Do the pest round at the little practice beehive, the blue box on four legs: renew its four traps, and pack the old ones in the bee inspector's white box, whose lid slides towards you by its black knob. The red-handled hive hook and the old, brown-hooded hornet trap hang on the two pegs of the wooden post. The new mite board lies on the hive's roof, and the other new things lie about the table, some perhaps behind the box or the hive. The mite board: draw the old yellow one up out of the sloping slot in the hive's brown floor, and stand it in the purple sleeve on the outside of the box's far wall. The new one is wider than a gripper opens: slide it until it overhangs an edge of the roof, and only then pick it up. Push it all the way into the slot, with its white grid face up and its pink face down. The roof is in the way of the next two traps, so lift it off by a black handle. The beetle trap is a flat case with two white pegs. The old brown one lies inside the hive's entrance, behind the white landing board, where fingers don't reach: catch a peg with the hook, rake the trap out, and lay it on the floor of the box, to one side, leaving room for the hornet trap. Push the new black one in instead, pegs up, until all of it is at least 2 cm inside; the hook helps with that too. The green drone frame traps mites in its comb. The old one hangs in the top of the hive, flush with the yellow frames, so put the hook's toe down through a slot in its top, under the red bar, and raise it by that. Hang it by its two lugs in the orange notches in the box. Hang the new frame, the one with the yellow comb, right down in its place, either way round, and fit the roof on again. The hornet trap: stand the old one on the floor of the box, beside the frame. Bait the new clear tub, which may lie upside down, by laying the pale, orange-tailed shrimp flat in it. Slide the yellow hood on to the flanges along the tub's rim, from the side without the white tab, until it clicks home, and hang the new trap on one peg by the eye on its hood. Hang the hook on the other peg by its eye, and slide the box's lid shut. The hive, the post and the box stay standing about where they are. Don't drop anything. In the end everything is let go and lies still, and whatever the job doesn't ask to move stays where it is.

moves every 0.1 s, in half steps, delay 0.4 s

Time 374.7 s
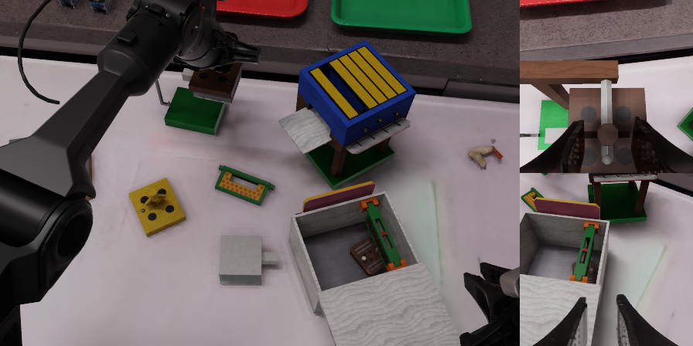C560 R561637302465560572590500543019 L484639387513581557597502476033

L500496500
L500496498
L500496498
hold
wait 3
L500502500498500500466
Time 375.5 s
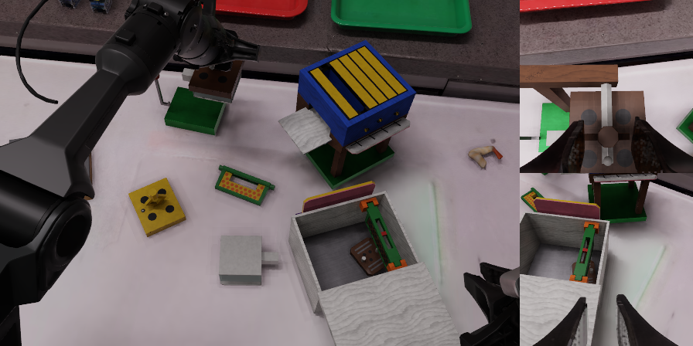C560 R561637302465560572590500543019 L484638388513581557597501476033

L500502500498500500466
L500502500500500500481
L500502500500500500488
L500502500500500500488
L500502500500500500488
